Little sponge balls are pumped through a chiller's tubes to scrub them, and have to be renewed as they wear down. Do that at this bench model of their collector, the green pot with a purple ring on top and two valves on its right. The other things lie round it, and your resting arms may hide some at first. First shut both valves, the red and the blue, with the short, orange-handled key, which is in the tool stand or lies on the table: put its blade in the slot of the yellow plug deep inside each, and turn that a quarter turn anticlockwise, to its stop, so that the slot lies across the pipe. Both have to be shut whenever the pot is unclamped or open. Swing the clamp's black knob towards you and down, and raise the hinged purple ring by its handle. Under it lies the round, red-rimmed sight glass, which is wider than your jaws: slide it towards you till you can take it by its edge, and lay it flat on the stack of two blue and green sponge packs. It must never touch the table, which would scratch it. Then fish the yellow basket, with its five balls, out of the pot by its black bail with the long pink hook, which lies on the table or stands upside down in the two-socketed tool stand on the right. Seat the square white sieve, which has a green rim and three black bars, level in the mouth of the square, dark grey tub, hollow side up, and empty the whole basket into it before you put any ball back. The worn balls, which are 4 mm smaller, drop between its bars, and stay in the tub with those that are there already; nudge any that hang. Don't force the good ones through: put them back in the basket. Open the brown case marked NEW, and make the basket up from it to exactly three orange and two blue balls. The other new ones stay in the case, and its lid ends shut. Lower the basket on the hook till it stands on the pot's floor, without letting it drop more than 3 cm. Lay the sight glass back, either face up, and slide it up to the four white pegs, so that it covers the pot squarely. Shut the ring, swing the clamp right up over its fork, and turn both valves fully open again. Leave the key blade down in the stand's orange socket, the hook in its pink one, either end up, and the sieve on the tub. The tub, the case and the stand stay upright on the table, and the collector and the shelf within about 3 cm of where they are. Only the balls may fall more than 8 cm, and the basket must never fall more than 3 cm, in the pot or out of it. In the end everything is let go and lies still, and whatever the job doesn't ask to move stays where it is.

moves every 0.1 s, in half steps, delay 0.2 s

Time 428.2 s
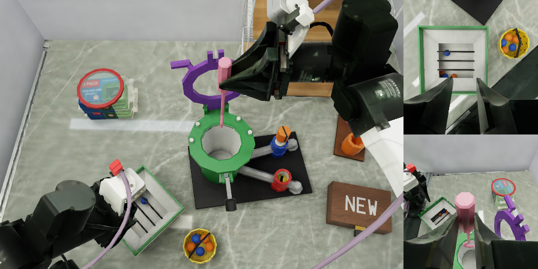C565 R501609329401506510510502599020 L456665285551571548569499427030

hold
R500496496
R500496496
R500496496
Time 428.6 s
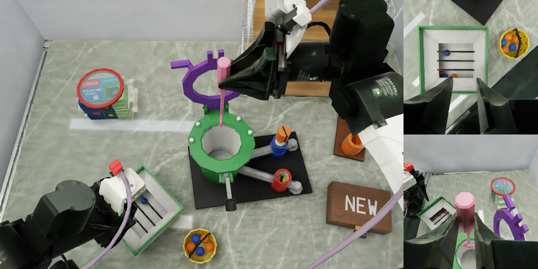C565 R501610329401507510510502599020 L456665285551571548569499427030

R500496496
R500496496
R500496496
R500496496
R500496498
R500496496
R500496498
R500496498
R500496498
hold
R494510470502492502490
R490522443504486502490
R488528435506484504490
R487528423508482503490
R485526419510482503490
R485536419508482503490
R484542415506480502490
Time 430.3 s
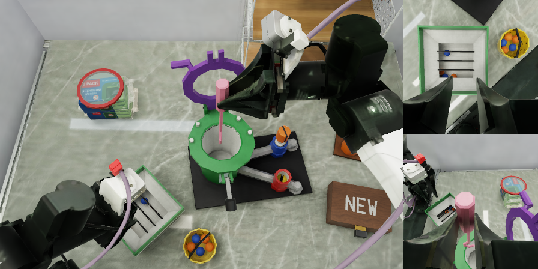C565 R500615321400506504504503600020 L456665285551571548569499427030

R485546417506480502490
R485546421506482502490
R485548419508482501490
R485550419508482503490
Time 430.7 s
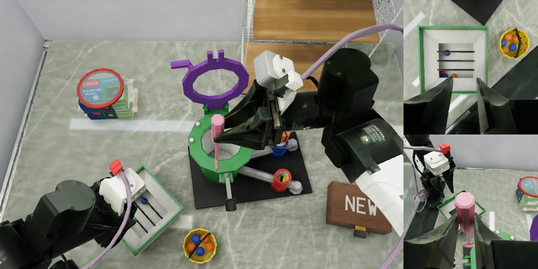C565 R497623307400506494494503600020 L456665285551571548569499427030

R485548421508484503490
R485550421506484504490
R485548423506484502490
R485548427504484502490
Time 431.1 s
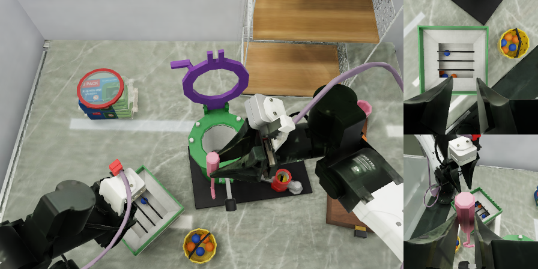C565 R495630296401506486486502599020 L456665285551571548569499427030

R485550427504484502490
R487552429504486502490
R488548435502488502490
R491536449502492502490
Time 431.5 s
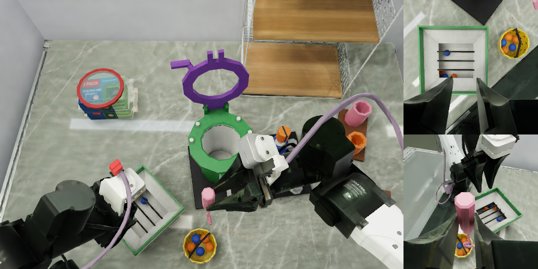C565 R493637283403506476476501597020 L456665285551571548569499427030

R492536468502496502490
R495538482500500500490
R495540488496502498490
R497538490496502496490
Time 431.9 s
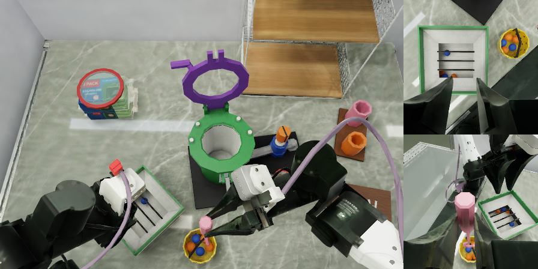C565 R492642274405505468468499595020 L456665285551571548569499427030

R497530492
R497528492
R497528492496502498490
R497528492
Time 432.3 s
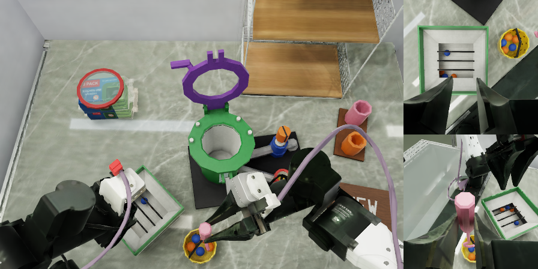C565 R492646273406506468468500595020 L456665285551571548569499427030

R497528492
R498522494
R498518496
R498512498
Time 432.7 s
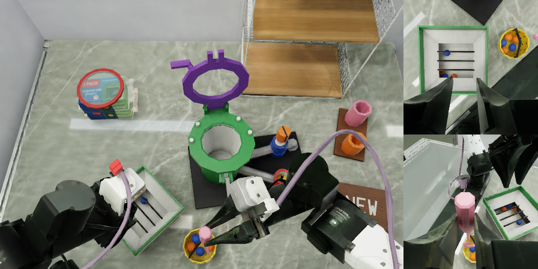C565 R492649272406506467467500594020 L456665285551571548569499427030

R500512500
R500512498496502496490
R500514498496502496490
R500512498
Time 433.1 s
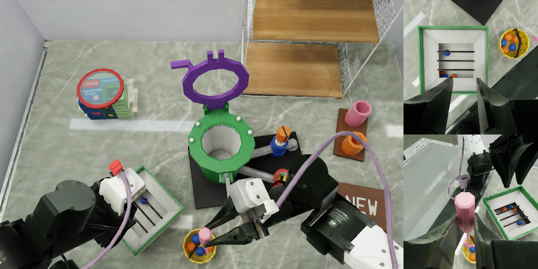C565 R492649272406506467467500594020 L456665285551571548569499427030

R500510498
R500506500
hold
hold
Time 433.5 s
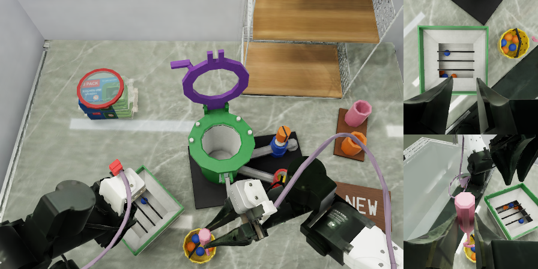C565 R491650271406506468468501595020 L456665285551571548569499427030

hold
R498512502502500502490
R496522504506500506490
R496534504506500506490
R496534504506500506490
R494528506506500504490
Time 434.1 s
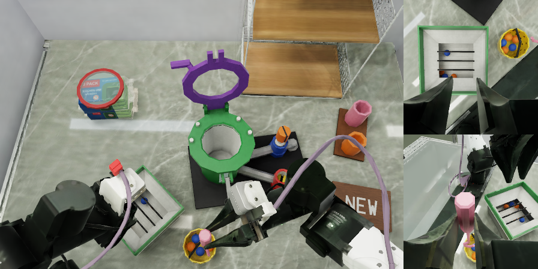C565 R492654271405506468468501595020 L456665285551571548569499427030

R494524506
R494520506502500502490
R496522504
R496522504500500500490
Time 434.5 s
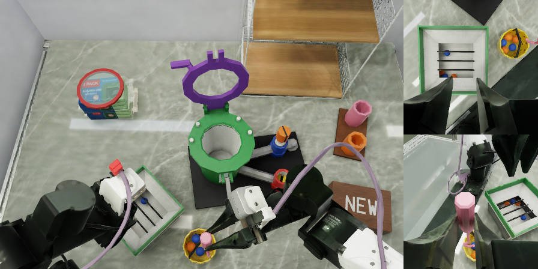C565 R492657271405506468468501595020 L456665285551571548569499427030

R496522504
R496520504500500498490
R496516504
R496510504
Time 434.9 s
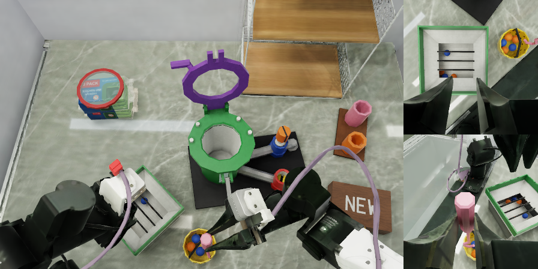C565 R492660271405506468468501595020 L456665285551571548569499427030

R496508504
R496508504
R496508504
R496508504
R496506504
R498502502
hold
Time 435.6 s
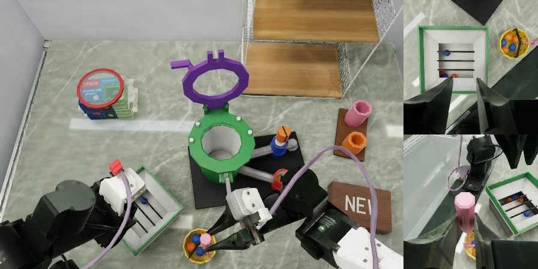C565 R492662271405507468468503595020 L456665285551571548569499427030

hold
hold
R494496506
R489496511
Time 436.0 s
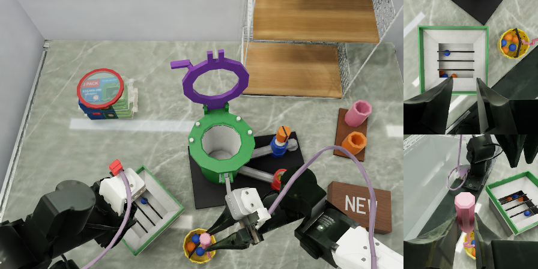C565 R492662271405507468468502595020 L456665285551571548569499427030

R489494511
R485490515
R485480517504502506490
R483478517504502506490
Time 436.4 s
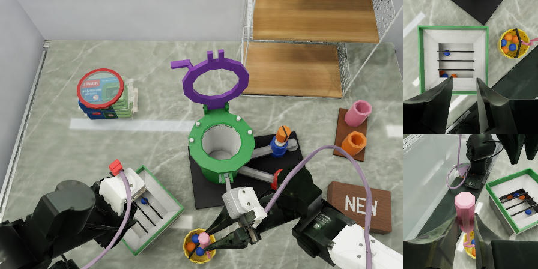C565 R491664272406508468468504595020 L456665285551571548569499427030

R483478517504500506490
R481478517
R483476517
R489478511
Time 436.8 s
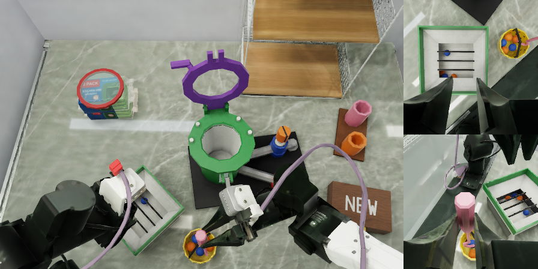C565 R489664273406508468468503595020 L456665285551571548569499427030

R492478507
R494478506
R494478506
R494478506
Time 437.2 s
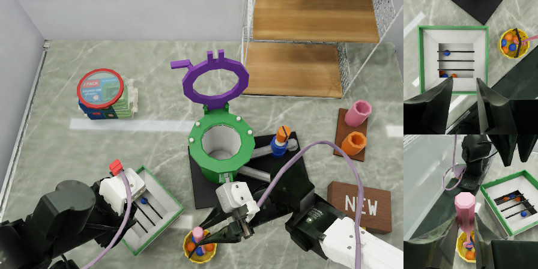C565 R488664274406508468468503595020 L456665285551571548569499427030

R494482504
R498490502
hold
hold
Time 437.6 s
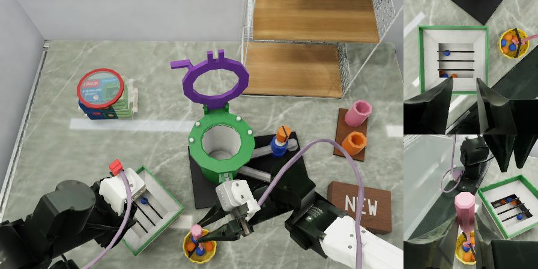C565 R488662275405506468468500595020 L456665285551571548569499427030

hold
hold
R500496500498500498490
R500492500
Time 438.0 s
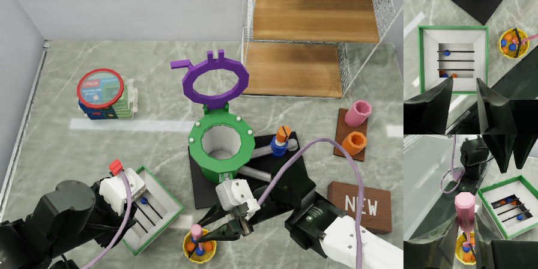C565 R487661275405506468468501595020 L456665285551571548569499427030

R500488500
R502490500
R504488498496500496490
R504484496496500496490
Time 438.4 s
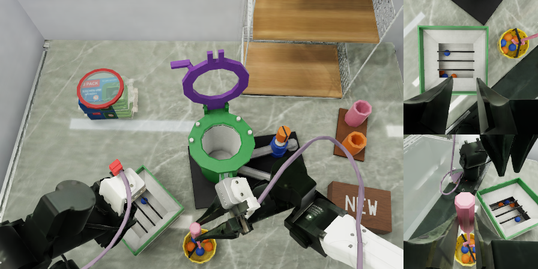C565 R487660276405506468468500595020 L456665285551571548569499427030

R504478494
R506474494
R506468494
R506464494502500502490
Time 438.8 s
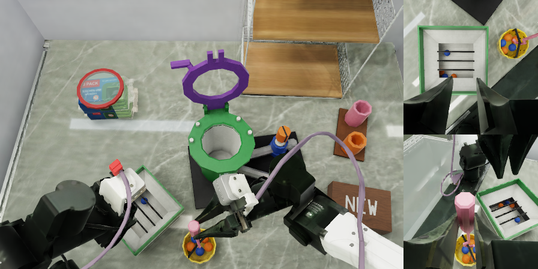C565 R486658276405506468468502595020 L456665285551571548569499427030

R505472492
R508480493
R508488493
R506490494
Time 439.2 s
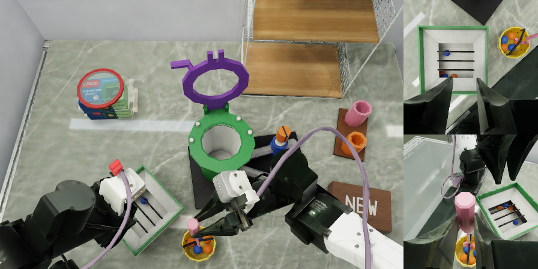C565 R486654276405506468468501595020 L456665285551571548569499427030

R506490494
R506488494
R506490496
R504492496
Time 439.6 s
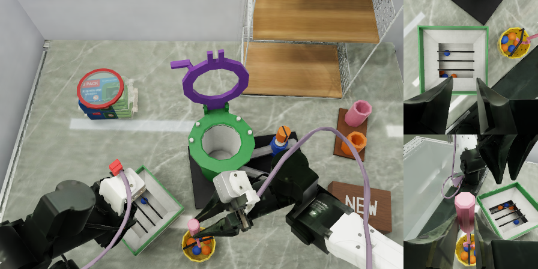C565 R487654276405506468468502595020 L456665285551571548569499427030

hold
hold
hold
hold
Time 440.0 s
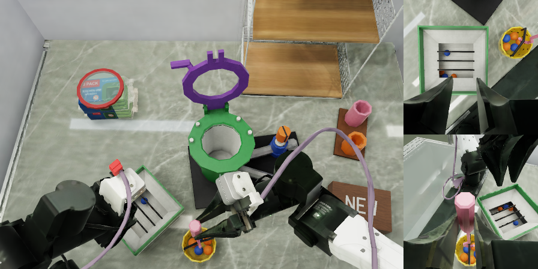C565 R487652275405506468468501595020 L456665285551571548569499427030

hold
R500484500498500496490
R500466500494502494490
R502440502496504494490
R506428504496508496490
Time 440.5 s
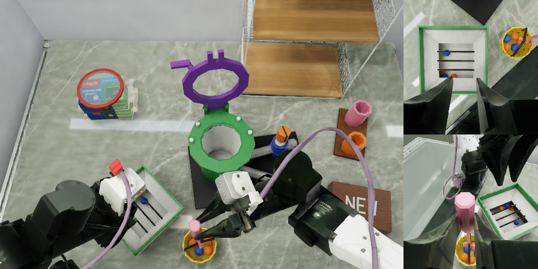C565 R487651275405506468468502595020 L456665285551571548569499427030

R512420505496512496490
R515418509496516494490
R517418513493518492490
R517420517491520493490
